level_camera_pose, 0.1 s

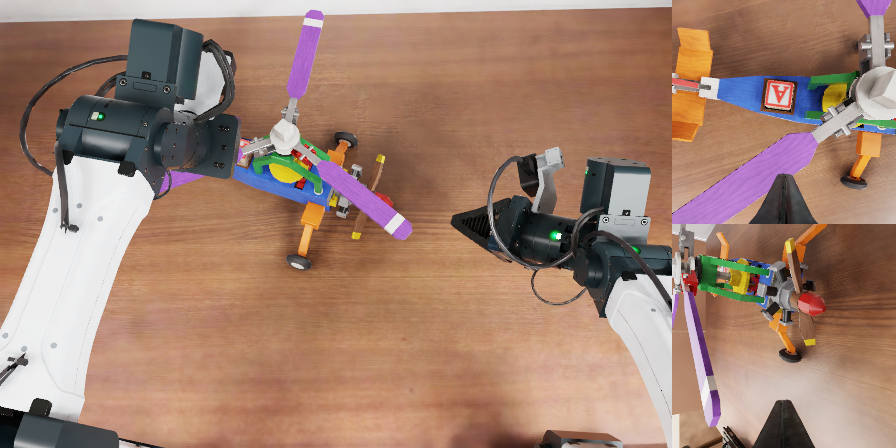R 153 731 282, -77 49 40, 54 84 1, 0. L -151 656 354, 9 88 46, 98 0 -19, 0. Camera 904, -1 93 36, 100 1 0
R538683321423549540554584501000 L462664339509588546598500481000

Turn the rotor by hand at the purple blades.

L460670339508590542598500483000
